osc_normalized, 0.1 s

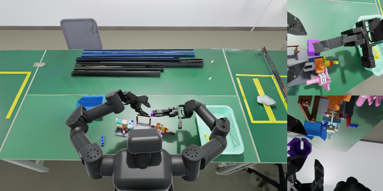R 417 -74 232, -2 99 -15, -13 14 98, 43. L 420 -30 270, -2 -61 -79, -96 22 -15, 56. Camera -161 -12 1384, 54 1 -84, 1 -100 -1

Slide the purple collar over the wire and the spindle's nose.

[-0.004, 0.000, -0.003, 0.000, 0.000, 0.000, 1.00, -0.002, -0.034, -0.047, -0.001, -0.010, -0.002, -0.05]
